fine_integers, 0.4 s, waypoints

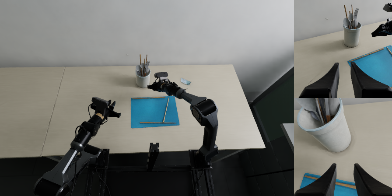R 453 -39 123, 60 34 -72, 22 -94 -26, 27. L 247 214 246, 86 -31 -42, -34 -94 0, 18. Camera -188 39 1046, 51 -2 -86, 0 -100 2
45266,-3917,12334,-26403,-1715,-9521,2679,24703,21416,24556,24594,-4251,15797,1846

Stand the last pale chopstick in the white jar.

39971,-10083,8380,-29609,1430,-3968,2824,24723,21421,24526,24599,-4258,15800,1892
